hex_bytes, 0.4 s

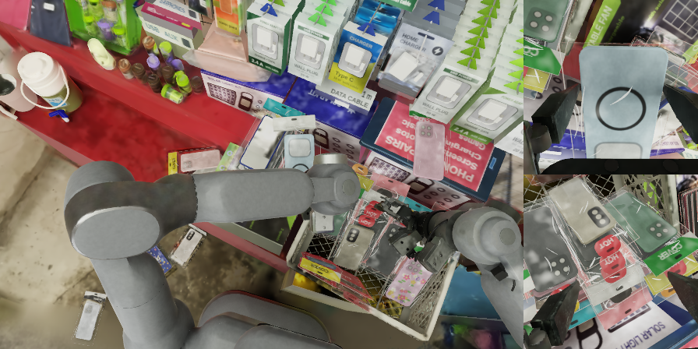R 315 894 188, -22 93 30, -74 -36 58, 88. L 98 880 277, -7 94 32, -100 -5 -6, 82. Camera 1392, 0 95 32, 100 0 0

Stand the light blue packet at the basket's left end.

803A787447288CE95A0008CE7868227E56D8B4F8C3
